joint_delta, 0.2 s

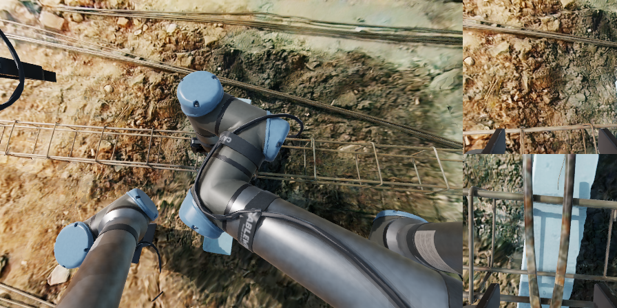R joints -22 -99 -102 -69 92 62, 315 51 125, 0 0 -100, 11 -99 0, 87. L joints -46 -54 -109 -86 72 40, 373 452 372, 49 -1 -87, -1 -100 0, 87. Camera 142 -47 689, 30 11 -95, 14 -99 -7

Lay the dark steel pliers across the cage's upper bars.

R500492491517500500500
